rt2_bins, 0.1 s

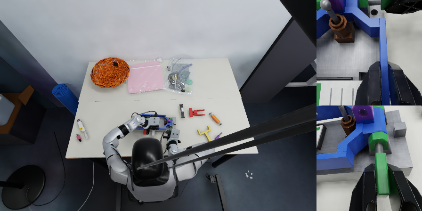R 264 -113 48, 88 1 -47, -9 -98 -18, 10. L 287 -35 54, -6 -70 -71, -100 9 -1, 6. Camera -104 -33 1046, 49 -1 -87, -5 -100 -2

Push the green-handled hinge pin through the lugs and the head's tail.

0 129 128 128 127 128 128 255 128 128 128 128 128 128 255
